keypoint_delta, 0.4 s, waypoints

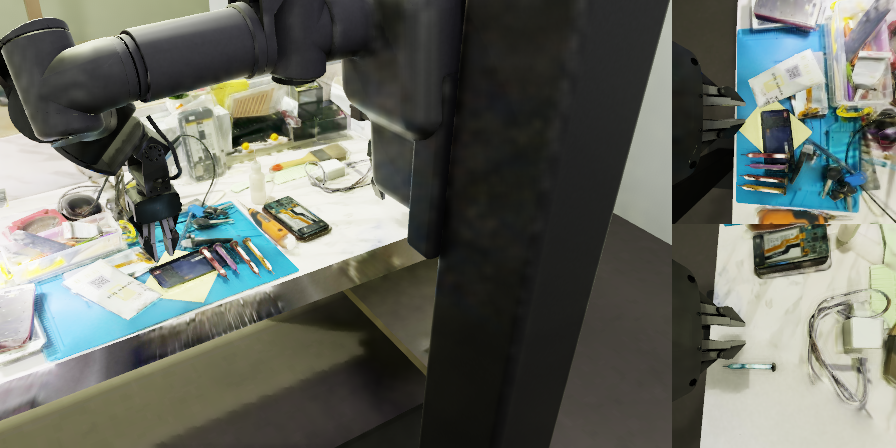R 110 750 1272, -5 100 -4, 83 7 56, 22. L -310 700 982, 0 100 0, 85 1 53, 21. Camera 807, 0 55 83, 100 0 0

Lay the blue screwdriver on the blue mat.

R546511531517504510509499505 L500500500496500498503500502
